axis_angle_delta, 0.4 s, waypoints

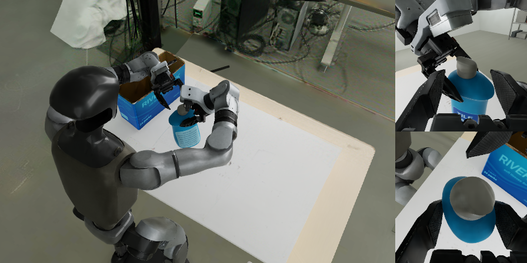R 270 -72 204, -33 65 -69, 88 48 3, 58. L 280 -46 251, -45 -89 -10, -88 46 -13, 59. Camera -276 -453 1083, 49 29 -82, 52 -85 0

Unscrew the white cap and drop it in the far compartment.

right position: 0.0 -0.1 0.0; gripper: 1.9
left position: -1.0 -2.2 -0.5; rotation: 0.31 -0.06 -0.95 3.3; gripper: 5.8
